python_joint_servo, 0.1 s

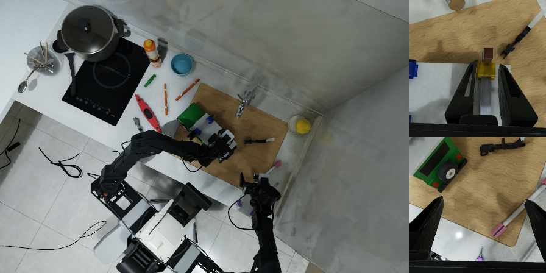R joints 29 82 -62 -1 4 -9, 400 -133 172, 52 51 -69, 57 -81 -17, 92. L joints -51 105 -87 -4 47 -7, 457 53 179, 77 -7 -64, -9 -100 -1, 22. Camera 237 8 1458, 12 10 -99, 65 -76 1
right.servo_j([0.501, 1.433, -1.091, -0.020, 0.064, -0.155])
right.gripper.move(0.092)
left.servo_j([-0.896, 1.838, -1.523, -0.073, 0.824, -0.118])
left.gripper.move(0.022)

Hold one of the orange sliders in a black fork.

right.servo_j([0.572, 1.302, -0.945, -0.042, -0.085, -0.115])
right.gripper.move(0.093)
left.servo_j([-0.948, 1.745, -1.480, 0.021, 0.869, -0.148])
left.gripper.move(0.023)
